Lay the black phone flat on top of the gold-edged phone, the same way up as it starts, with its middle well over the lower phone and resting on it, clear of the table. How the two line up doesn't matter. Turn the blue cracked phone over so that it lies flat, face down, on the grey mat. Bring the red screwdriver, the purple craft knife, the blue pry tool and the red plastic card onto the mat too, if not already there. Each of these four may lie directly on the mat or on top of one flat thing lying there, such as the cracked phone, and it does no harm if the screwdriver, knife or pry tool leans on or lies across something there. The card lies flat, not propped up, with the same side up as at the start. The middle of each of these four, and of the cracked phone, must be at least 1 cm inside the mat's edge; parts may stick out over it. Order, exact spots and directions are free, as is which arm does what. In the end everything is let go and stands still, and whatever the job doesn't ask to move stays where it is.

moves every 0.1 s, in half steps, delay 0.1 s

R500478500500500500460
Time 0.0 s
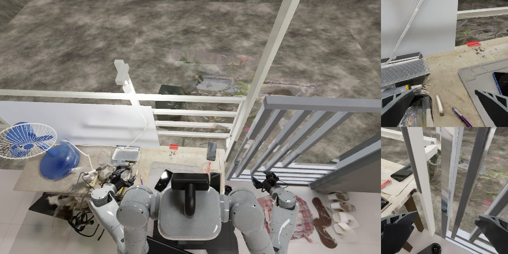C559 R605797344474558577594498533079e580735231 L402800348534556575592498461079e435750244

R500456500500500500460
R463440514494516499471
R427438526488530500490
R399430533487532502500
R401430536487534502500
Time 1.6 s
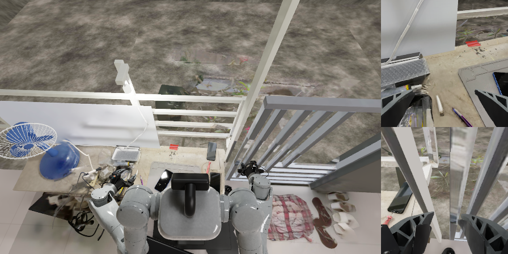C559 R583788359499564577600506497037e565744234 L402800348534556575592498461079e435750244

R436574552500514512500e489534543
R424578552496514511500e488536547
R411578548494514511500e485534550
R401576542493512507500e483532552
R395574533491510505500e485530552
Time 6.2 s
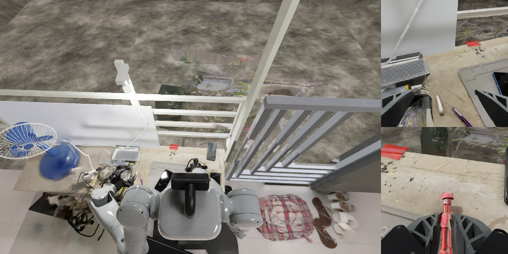C559 R502827370486576564598502518014e561760271 L402800348534556575592498461079e435750244

R469512491499480496490e510498524
R496502501
hold
hold
hold
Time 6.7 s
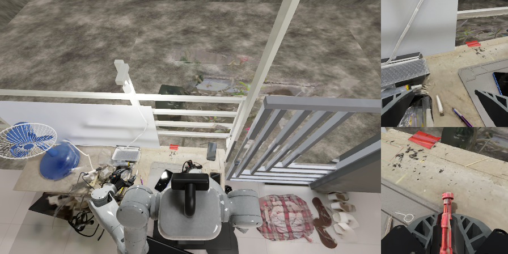C559 R495830368479576561594500533014e564759277 L402800348534556575592498461079e435750244

hold
R500504500
R500510500
R498510500
R498508500
R496502501500498500514
R498500502500500500513
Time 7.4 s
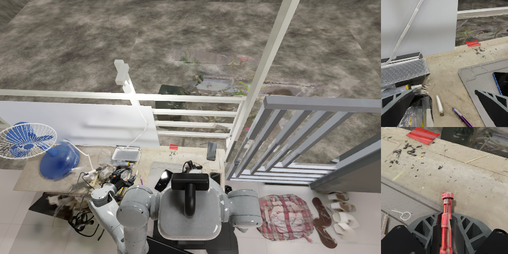C559 R496832368479577561594500533014e564759277 L402800348534556575592498461079e435750244

R498500502500500500510
hold
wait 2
R498478500
R498458500
R532440526496516501540
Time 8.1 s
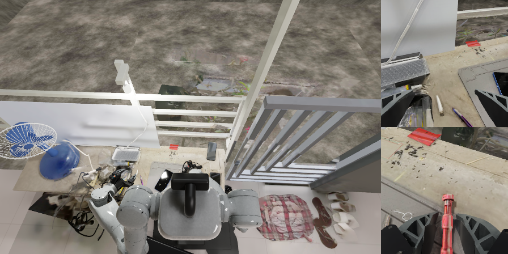C559 R495829368479577560594499533025e563760277 L402800348534556575592498461079e435750244

R567434548490532500540
R546454540496524501540
R510482514500508502521
R499500496500500502509
hold
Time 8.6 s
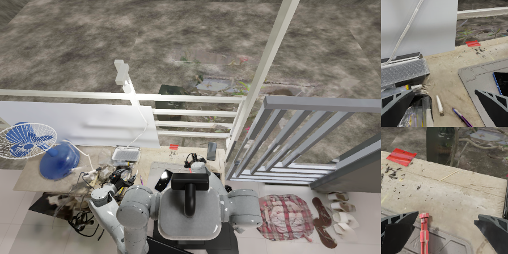C559 R503820374487579559598501520078e561760276 L402800348534556575592498461079e435750244

hold
R521508520498506498500e496500511
R576528564493520495500e491500539
R638542609489536492500e486498571
R665540626487546496500e483494586
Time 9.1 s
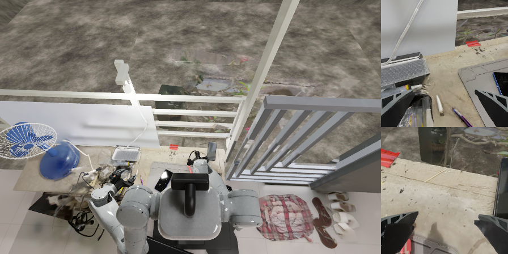C559 R513824382494582557599499511078e560760280 L402800348534556575592498461079e435750244

R645530604486544502500e482490582
R594516565489530504500e488490559
R538506527495512503500e494496525
R505502507
hold
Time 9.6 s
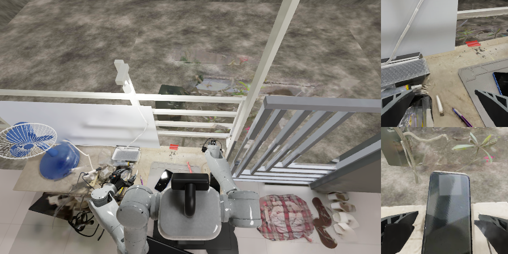C559 R538830399507586550599500486078e557758294 L402800348534556575592498461079e435750244

hold
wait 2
R502506498500502500500
R505512497500506500500
R503518496
R501520496
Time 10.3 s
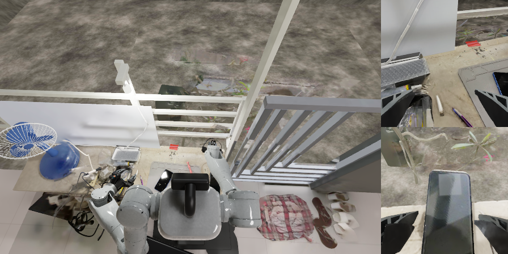C559 R538831399508586550599500484078e557759294 L402800348534556575592498461079e435750244

R500512498500500500460
R498502500500498500460
R498500500500498500460
R500500500500500500460
R500500500500500500460
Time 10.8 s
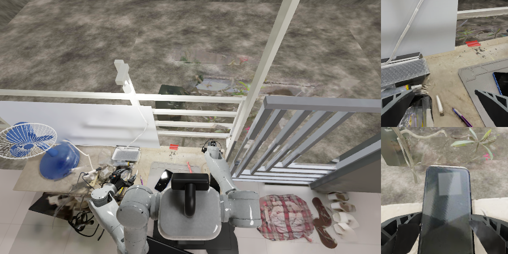C559 R538833398508586550599500484061e557759294 L402800348534556575592498461079e435750244

R500500500500500500460
R500478500
R500456500
R500438464502496500490
R501432423502492500490e544506422
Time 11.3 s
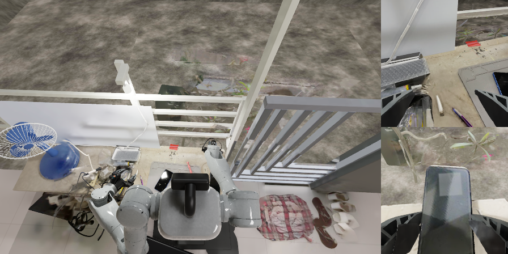C559 R538826396507587549599500485061e558759290 L402800348534556575592498461079e435750244

R505438399500492500490e556500408
R505436399500490498490
R500462439502494500490
R502488478
hold
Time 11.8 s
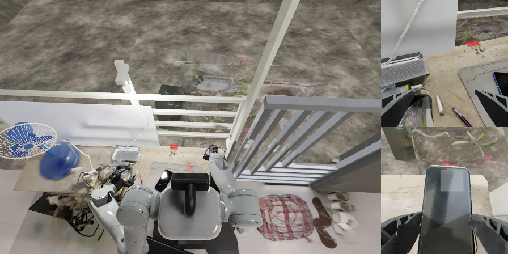C559 R538815378505587550600500490061e566759274 L402800348534556575592498461079e435750244

R500496502
R500496502
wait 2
R505508485e508498487
R512532439501502496490e529488452
R516560381e554472412
R510572333e570452390
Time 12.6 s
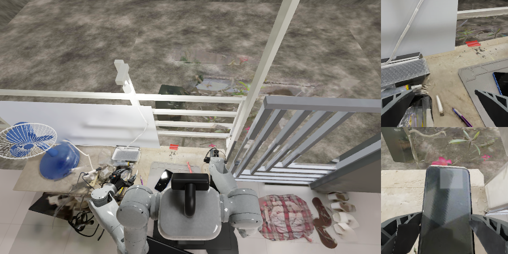C559 R540818372506585552599500488061e569757268 L402800348534556575592498461079e435750244

R501562318e572438391
R491544330494494501490e562436411
R490524381495494503490e540452444
R495510444e519478475
R498502486
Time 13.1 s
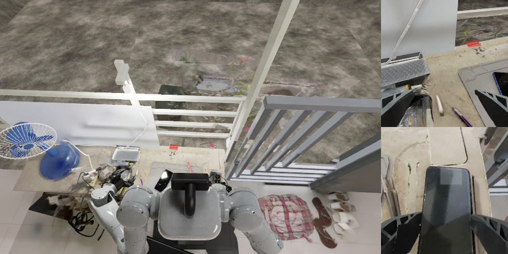C559 R540829337505586550600500490061e583745248 L402800348534556575592498461079e435750244

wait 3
R498504500
R500510500
R500512498
R500510500
R498506500498500500514
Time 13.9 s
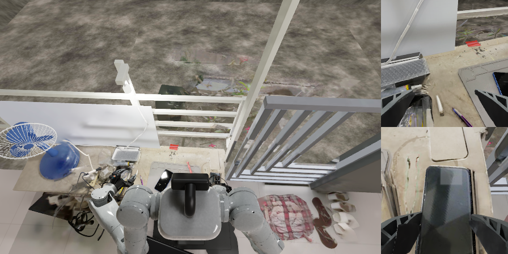C559 R540830336504586550600500491061e583745247 L402800348534556575592498461079e435750244

R500504500500502500514
R500502500500502500512
R501504496
R501504496
R501504496
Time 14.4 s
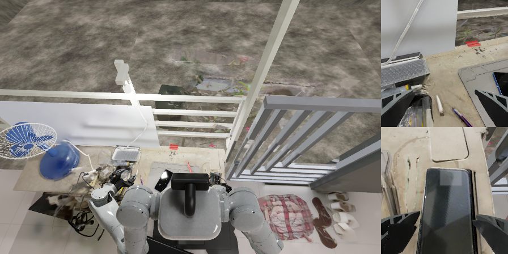C559 R540830337505586551600500490073e583745247 L402800348534556575592498461079e435750244

R501504496
R501482496
R501460496
R500438490
R499432480
R497430473
R497430473
